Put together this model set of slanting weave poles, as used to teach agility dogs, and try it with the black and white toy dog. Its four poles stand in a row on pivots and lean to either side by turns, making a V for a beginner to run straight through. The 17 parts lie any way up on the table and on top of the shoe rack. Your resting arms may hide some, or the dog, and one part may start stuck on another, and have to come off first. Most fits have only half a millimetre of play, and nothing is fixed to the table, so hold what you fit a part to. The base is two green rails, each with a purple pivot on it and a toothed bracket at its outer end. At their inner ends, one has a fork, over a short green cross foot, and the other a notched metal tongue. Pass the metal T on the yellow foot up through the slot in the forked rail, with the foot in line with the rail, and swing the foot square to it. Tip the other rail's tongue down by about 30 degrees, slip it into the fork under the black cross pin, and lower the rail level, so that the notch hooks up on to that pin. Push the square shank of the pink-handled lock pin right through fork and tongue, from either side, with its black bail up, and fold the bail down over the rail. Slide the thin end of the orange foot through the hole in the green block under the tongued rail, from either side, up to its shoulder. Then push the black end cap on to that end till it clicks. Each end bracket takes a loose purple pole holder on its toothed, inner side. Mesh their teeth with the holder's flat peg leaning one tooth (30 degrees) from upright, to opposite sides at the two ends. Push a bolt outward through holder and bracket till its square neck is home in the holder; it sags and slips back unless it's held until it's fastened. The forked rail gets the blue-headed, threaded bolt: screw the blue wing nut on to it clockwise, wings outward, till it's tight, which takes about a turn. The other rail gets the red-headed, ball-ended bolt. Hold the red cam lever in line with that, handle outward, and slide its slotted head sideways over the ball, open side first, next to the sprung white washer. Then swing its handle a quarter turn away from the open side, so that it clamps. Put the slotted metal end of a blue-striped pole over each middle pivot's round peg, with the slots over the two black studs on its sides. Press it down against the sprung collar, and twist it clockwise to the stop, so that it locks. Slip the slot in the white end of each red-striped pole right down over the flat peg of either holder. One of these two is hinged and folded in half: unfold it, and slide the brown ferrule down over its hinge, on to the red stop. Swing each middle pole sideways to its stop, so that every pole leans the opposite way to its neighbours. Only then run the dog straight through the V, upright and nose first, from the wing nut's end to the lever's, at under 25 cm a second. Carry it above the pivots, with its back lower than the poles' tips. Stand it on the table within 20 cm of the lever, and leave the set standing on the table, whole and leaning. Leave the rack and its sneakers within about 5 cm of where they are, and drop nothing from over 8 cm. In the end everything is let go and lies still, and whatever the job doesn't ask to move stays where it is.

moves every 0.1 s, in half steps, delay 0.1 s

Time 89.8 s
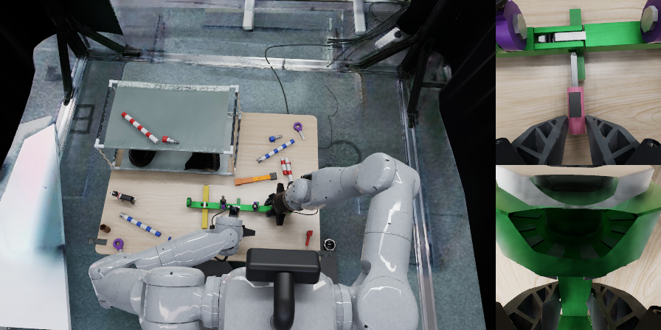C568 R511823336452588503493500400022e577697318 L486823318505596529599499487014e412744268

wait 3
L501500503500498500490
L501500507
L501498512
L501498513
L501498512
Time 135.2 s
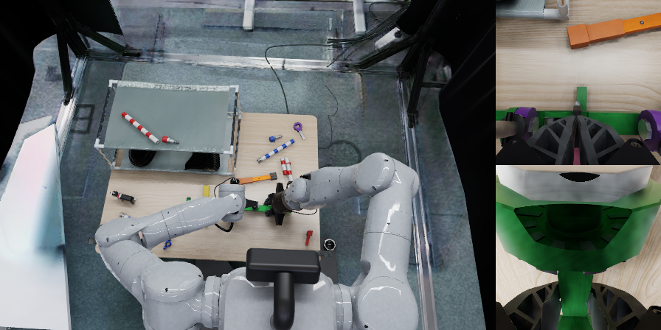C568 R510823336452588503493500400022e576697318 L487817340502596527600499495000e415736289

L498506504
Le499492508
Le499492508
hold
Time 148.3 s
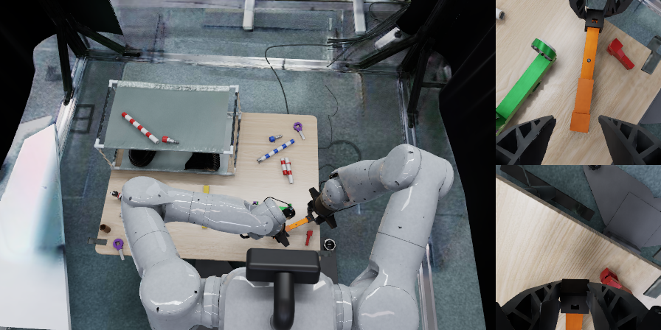C568 R551815325478597489543500410024e584678314 L524802314524596513551499414040e431722312

L510504502502510501500
L509504500502508501500
L509504500500508500500e519478517
L512504499499508502500e522472520
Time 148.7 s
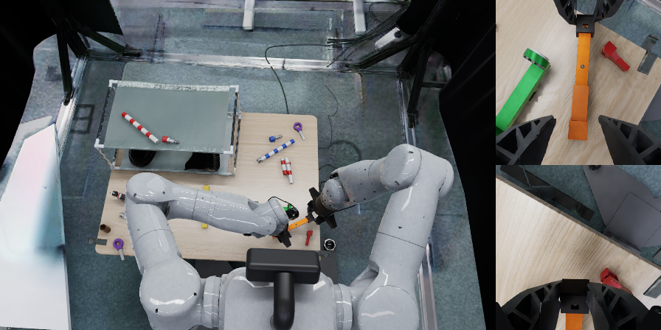C568 R551815325478597489543500410024e584678314 L526803313525596511545498411040e434720315

L507502505503508503500
L504502502
hold
hold
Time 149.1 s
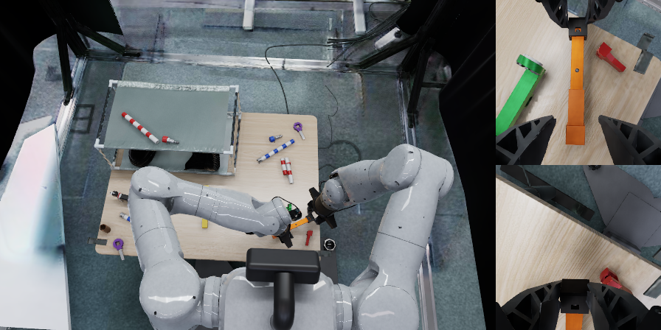C568 R551815325478597489543500410024e584678314 L527803314524596511542500409040e436718317

hold
L503516503501500498500
L507534505502502496500
L506542501502502496500
L504538500
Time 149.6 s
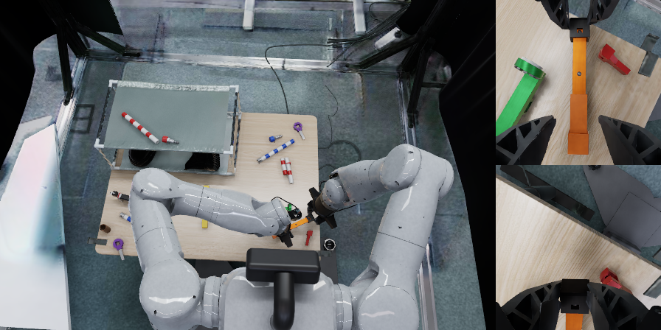C568 R551815325478597489543500410024e584678314 L528808315526596512541500409040e437719316

L504528500499500497500e509498504
L504522502e510494507
L502518505
L503516503
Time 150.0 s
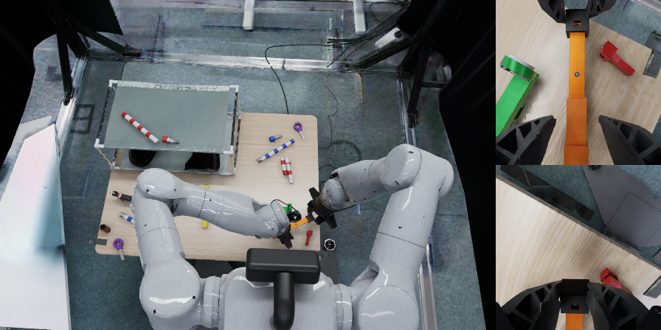C568 R551815325478597489543500410024e584678314 L529813315528595512541499409040e438720317

L503512499
L503512499
L504512500
L504512500
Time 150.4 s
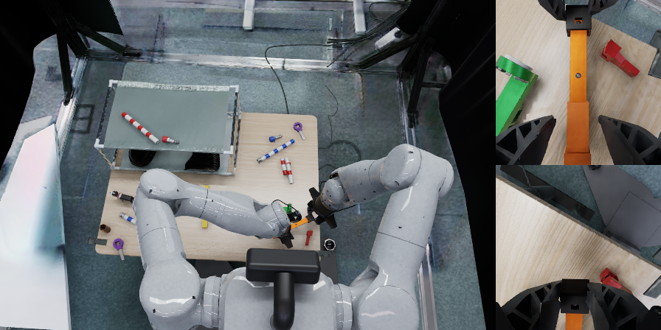C568 R551815325478597489543500410024e584678314 L530815315528595512541500409040e440721317

L503512499
L501508498
hold
hold
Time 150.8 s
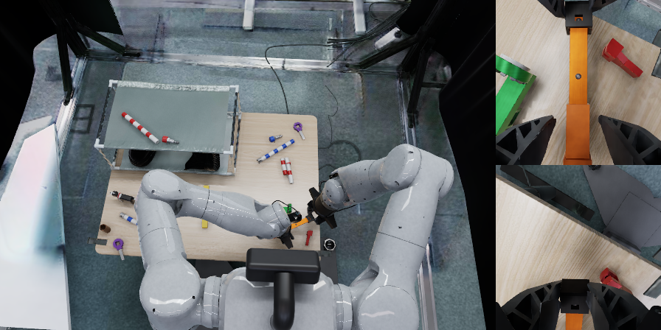C568 R551815325478597489543500410024e584678314 L530816315527595512541499409040e440722316

hold
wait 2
L500500500500500500469
L500500500500500500469
L500500500500500500481
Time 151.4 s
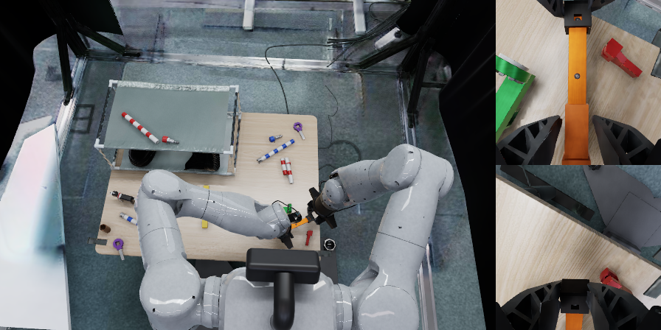C568 R551815325478597489543500410024e584678314 L530816315528595512541499409020e440722316

L500500500500500500490
L500500500500500500490
L500500500500500500490
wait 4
L496500498
L493500497
L489500495
L485500494
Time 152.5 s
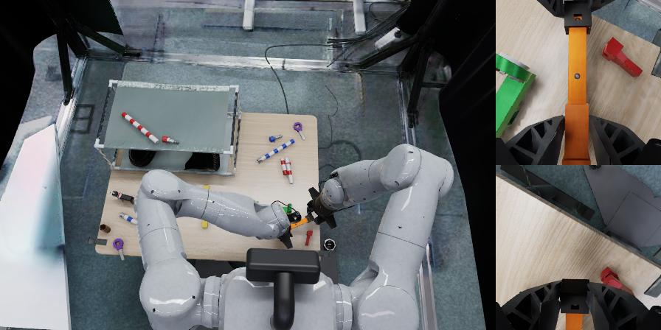C568 R550815325478597489543500410024e584678314 L530816315528595512541500409020e439722316

L482502492
R506500501 L478502490
R508500501 L475504487
R512502503 L475506487
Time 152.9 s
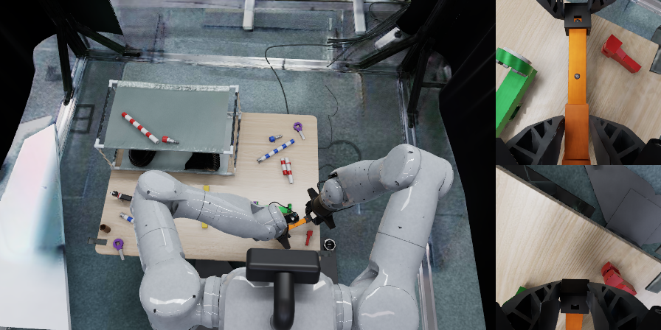C568 R549815324476596489543500410024e584678314 L528815314529595513541499409020e437721316

R513502506 L474508489
R516502507 L476510490
R519504506 L474510489
R519504506 L473510488
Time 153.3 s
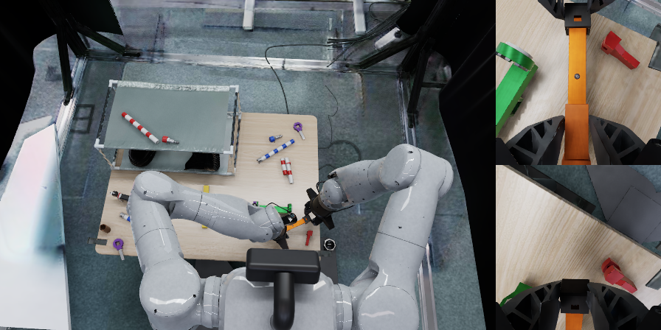C568 R550815325478597489543500410024e584678314 L525816313528595512541500409020e435721315

R504500502 L484504493
L490500493
L493500497
L496498498
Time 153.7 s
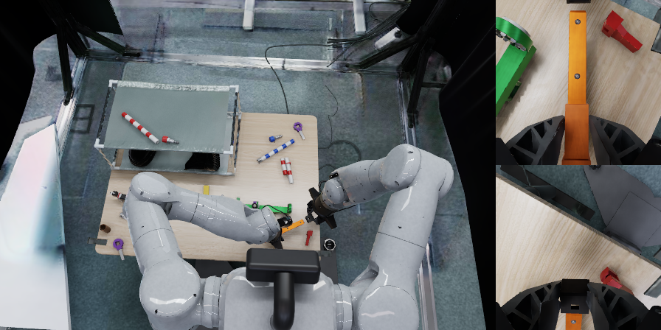C568 R551815325478597489543500410024e584678314 L522817312527595512541499409020e433721314

hold
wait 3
L482486501
L466474503
L454468502
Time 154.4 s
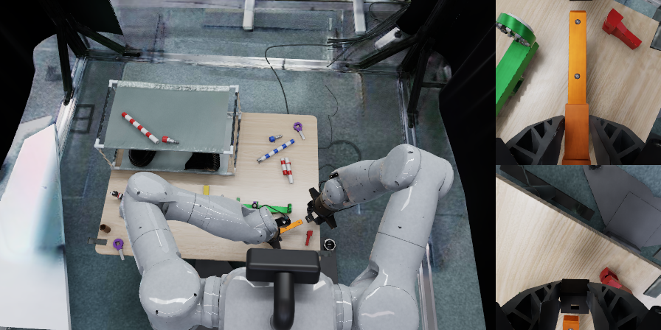C568 R551815325478597489543500410024e584678314 L519814312528595512541499409020e429718313

L451466503
R493500491500514500490 L451464503
R485500480499528502490 L453464503
R477498468498534504490 L460470502
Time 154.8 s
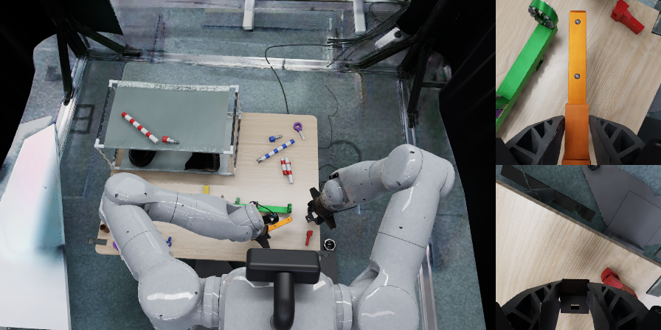C568 R550815324477597492534500406024e586678314 L509807313528595512541499409020e420712310

R477498468499536502490 L464474502
R475498467499538502490 L480486500
R473498466499538502490 L494496499
R475504463497538501490
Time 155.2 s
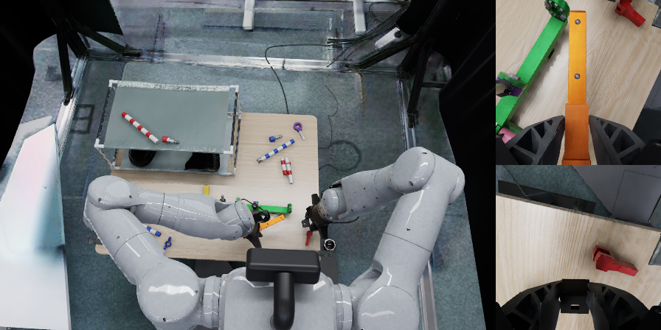C568 R546815320476597500507501400024e590679312 L505804313528595512541499409020e415708307

R475508463497536503490
R479516467497534503490 Le505488509
R482520470497534501490 Le507486509
R483522473497532501490
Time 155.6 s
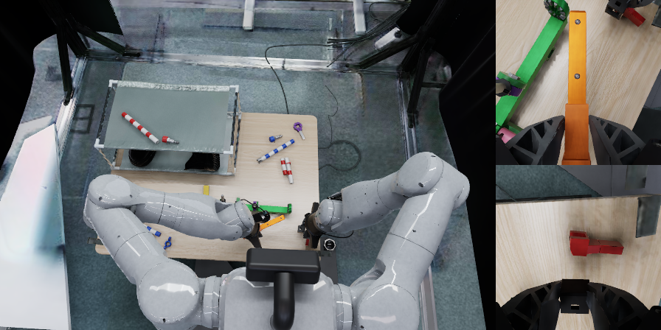C568 R543817315476597506480501402024e594684311 L505804313528595512541500409020e415708308

R484520476497528503490
R490514483497514501490
R494506489
R498500495
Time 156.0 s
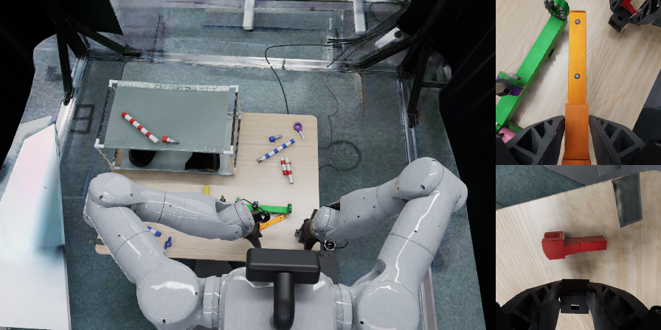C568 R541820312476597507469500405024e596688310 L505804313527595512541500409020e416707308

R498500495
R498500495
R500500496
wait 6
R498512499
R498520499
R498522499
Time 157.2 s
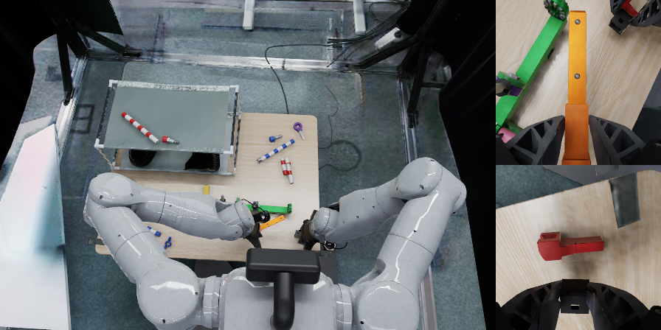C568 R541821312476597507469499405024e596690311 L505804313528595512541499409020e416707308

R498518499
R497516501
R497512501
R496512500
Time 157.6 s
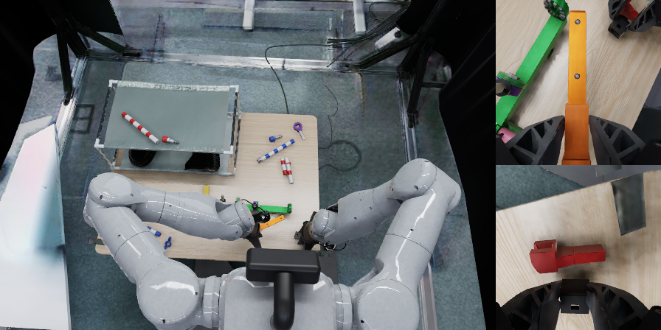C568 R541824312476597507469499405024e595692311 L505804313528595512541499409020e416707308

R496512500
R497510501
R497506503
R497502501
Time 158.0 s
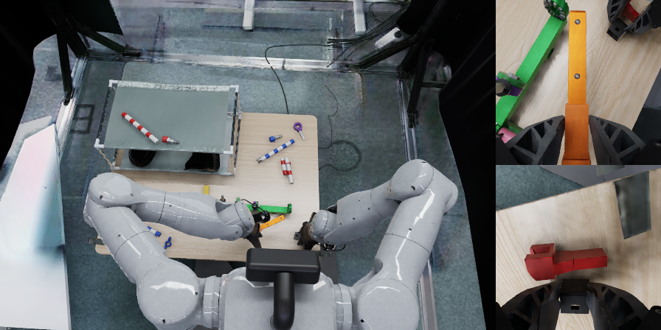C568 R541826312476597507469499405024e594694311 L505804313528595512541499409020e416707308

hold
hold
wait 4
R497500501501500503516
R497500501501500503516
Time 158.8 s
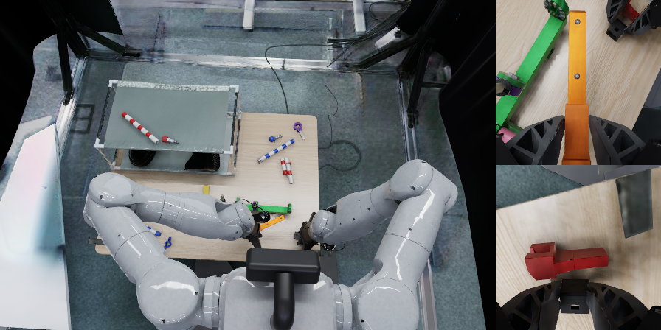C568 R540826312475597507469499405027e594694311 L505804313528595512541499409020e416707308

R502500501500502500512
hold
hold
hold
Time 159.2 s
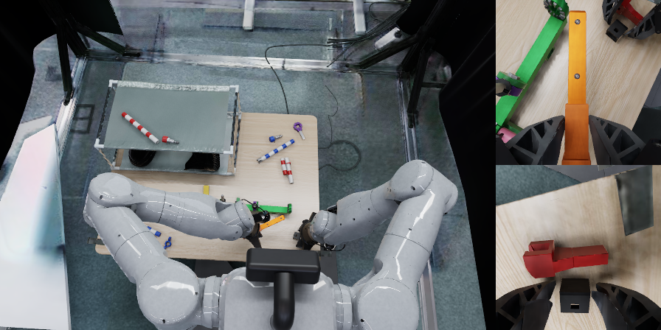C568 R540826312475597508469499405038e594694311 L505804313528595512541499409020e416707308

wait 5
R500500500500500500472
R500500500500500500472
R500500500500500500483
R500500500500500500488
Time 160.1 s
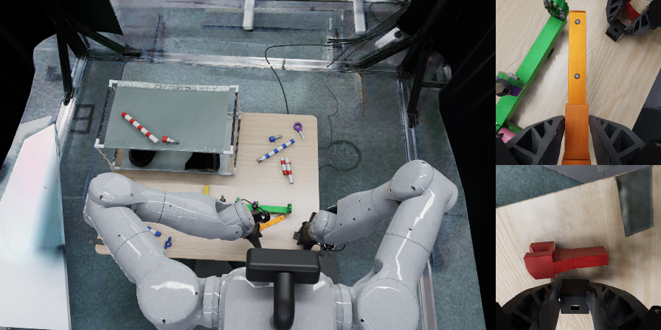C568 R540826312475597508469499405024e595694311 L505804313528595512541499409020e416707308

R500500500500500500488
R500500500500500500488
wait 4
R500482500
R500464500
R501452507500494500490
R504448511500490500490
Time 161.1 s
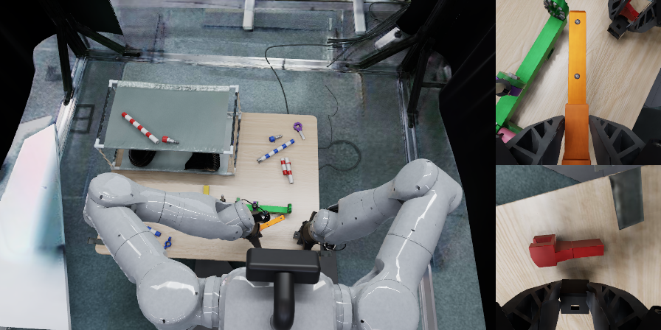C568 R540821311475597506470499405024e595690311 L505804313528595512541499409020e416707308

R509464530502472501490
R513482545502456501490
R520498565503446497490
R520504570503440497490
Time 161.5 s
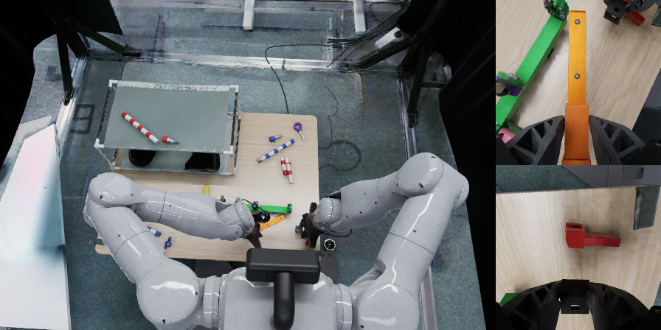C568 R542816318473596499498498400024e592683312 L505804313528595512541499409020e416707308

R521506572504438500490
R524508569503438499490
R522510564503442497490
R518510558503444499490
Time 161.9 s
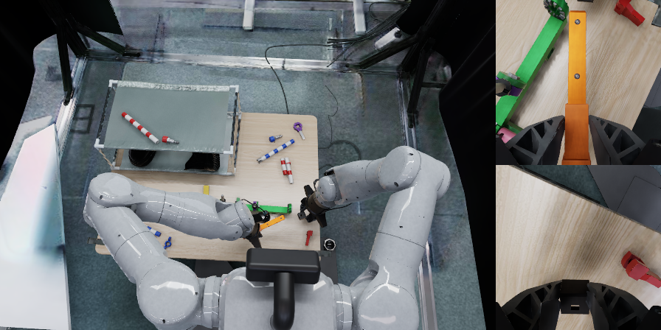C568 R545817331476596489541500409024e582683316 L505804313528595512541499409020e416707308

R517510551501448498490
R519510552501452498490
R516508548501452498490
R516508548501454498490
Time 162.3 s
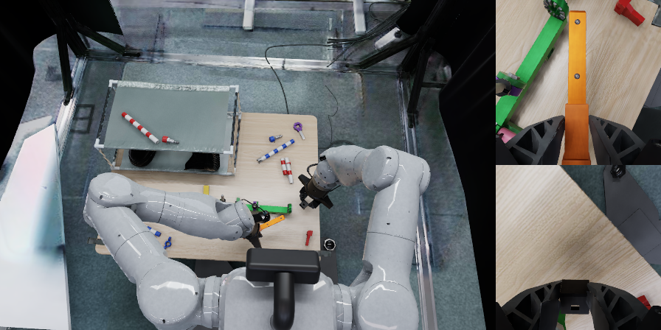C568 R548818341481596481571501430024e575688318 L505804313528595512541499409020e416707308

R514508543501456498490
R515510541501460498490
R512508533501466498490
R511508529501470498490
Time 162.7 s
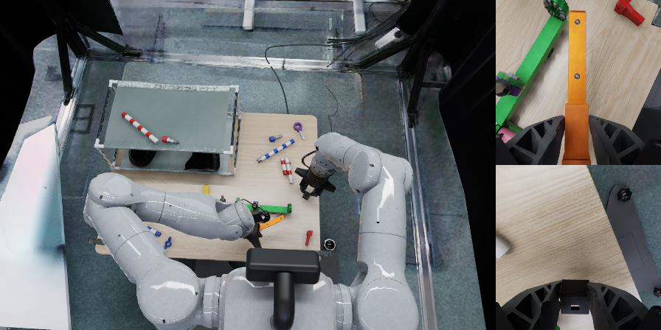C568 R550819349487597477588501453024e570694319 L505804313528595512541499409020e416707308

R506506516500482500490
R502504505
hold
hold
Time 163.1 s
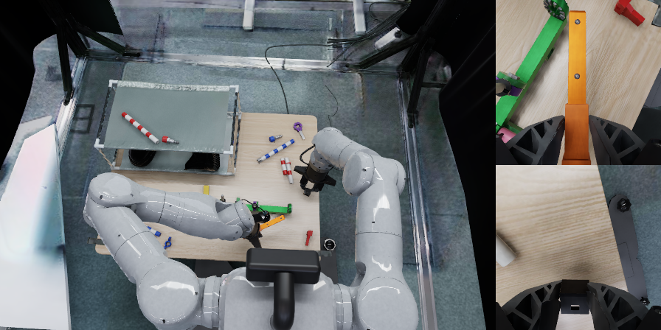C568 R551820352489597477592501460024e568697319 L505804313528595512541499409020e416707308

hold
R503510499
R503518499501500498490
R503520499
R503518499501500498490
R504516502
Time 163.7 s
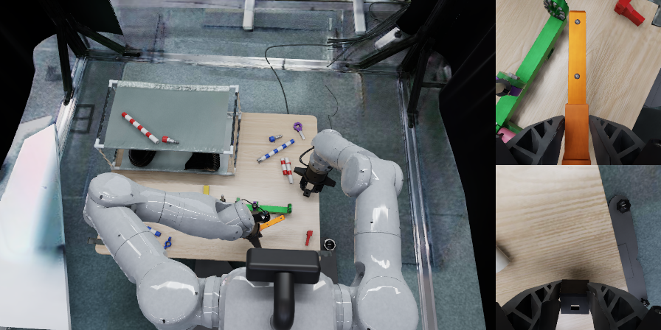C568 R551823351490597477592500460024e568700319 L505804313528595512541499409020e416707308

R502512501
R502512501501500498490
R501514498
R501510498
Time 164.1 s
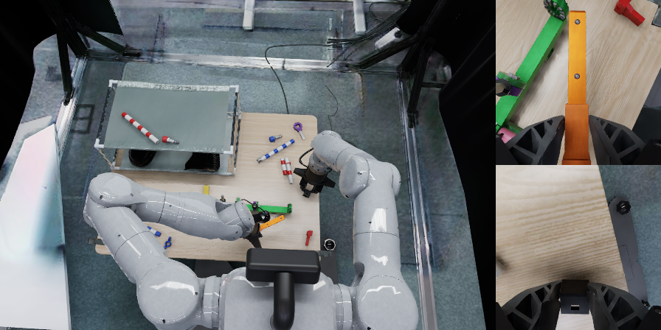C568 R551826351490597477592500460024e567702319 L505804313528595512541499409020e416707308

R503504499
hold
hold
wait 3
R499500502500500500516
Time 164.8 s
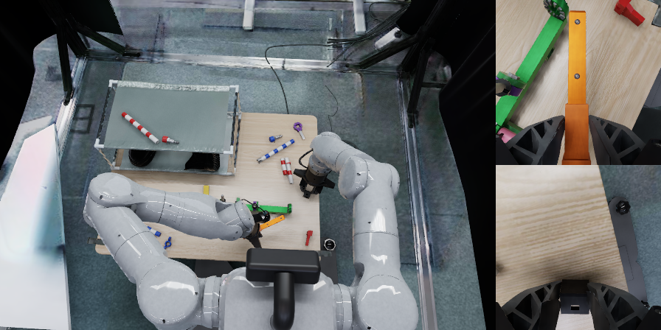C568 R552826351490597477592500460024e567702319 L505804313528595512541499409020e416707308

R499500502500500500516
R500500500500500500512
hold
hold
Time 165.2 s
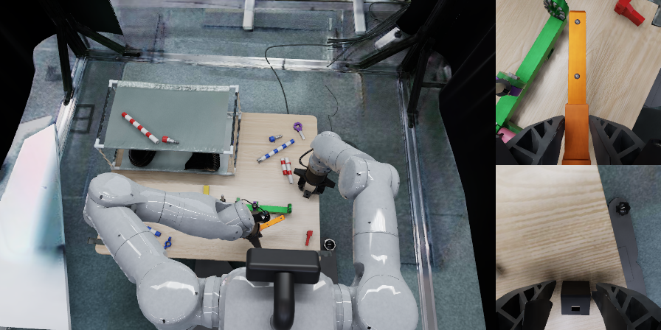C568 R552826352490597478592500460038e567702319 L505804313528595512541499409020e416708309

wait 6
R500484504 L517500492500484500490
R503468508 L531500483500468500490
R503452514499504497500 L549498469498458499490
R503448514499508497500 L553498469496452498490
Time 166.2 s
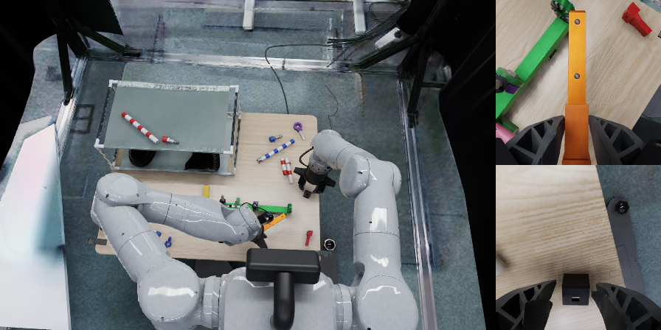C568 R552821352491597476591498459038e567699319 L509804311523596518559500420020e421713310

R493458510495522496500 L545512472496454498490
R487470505492536492500 L532526481496456498490e543570492
R480486500492546488500 L521540487496454500490e536568483
R475492498490554487500 L516548489496454500490
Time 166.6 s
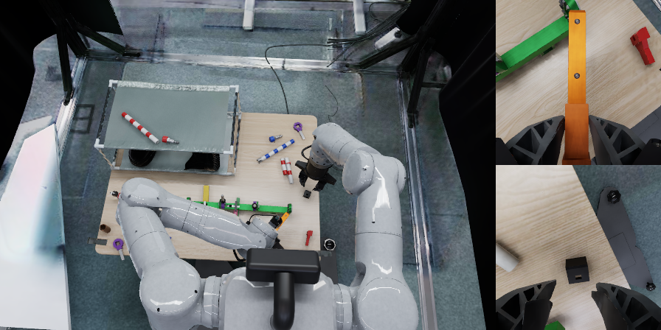C568 R550816353491596474578490439038e568695319 L516808307518596523583498444020e430725310

R472494494489556486492e505512498 L510552491497454501490
R472498494489556486492 L509552495497454501490
R468498493488556488489 L509548493497458501490
R473498492488556488493 L508546497497460501490
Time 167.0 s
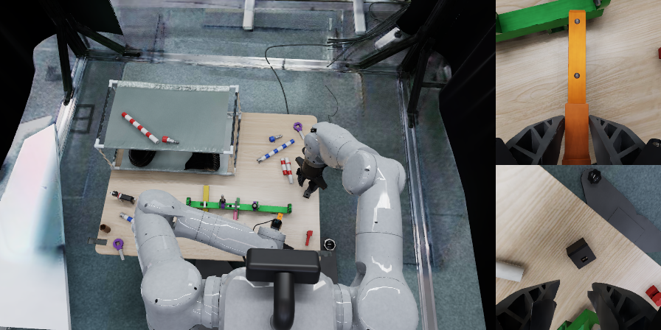C568 R545815351490595469545477414029e568696319 L518818305509596525596498473020e437736307

R473498492488556488489 L506540496497466501490
R474498491488556488492 L503536497499470502490e528516495
R475498491489556486489 L503520499500484500490e521500507
R474498491487556485493 L499508502
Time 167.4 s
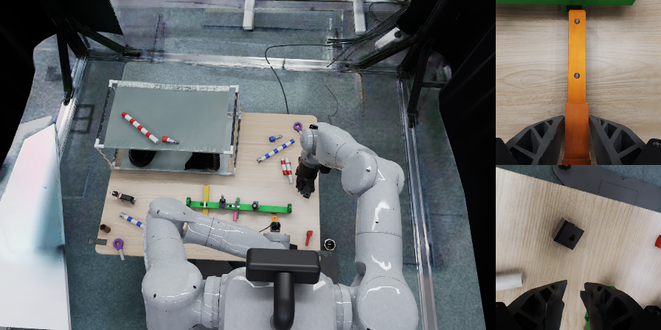C568 R540814350486593467504467406016e568698319 L520825304505597525600497493020e442740304

R474498491488552488493 L496502505
R477498492490548489500
R479498493489546491495 Le508486517
R479498493491544492500 Le511482520
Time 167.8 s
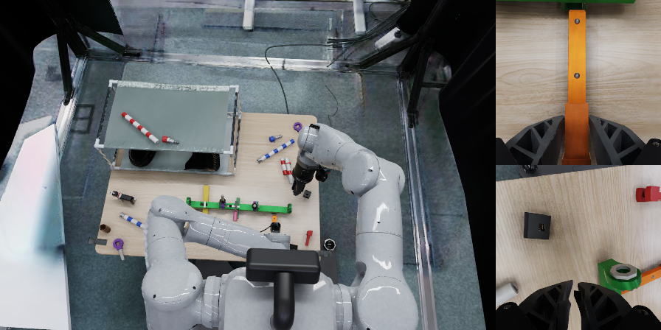C568 R536814348482592464467460415005e569698319 L519825304505597525600497493020e443739306

R481498494491542490494 L498500505
R479496493491542492500
R480496496492538492500
R484498493492534492500 Le511486516
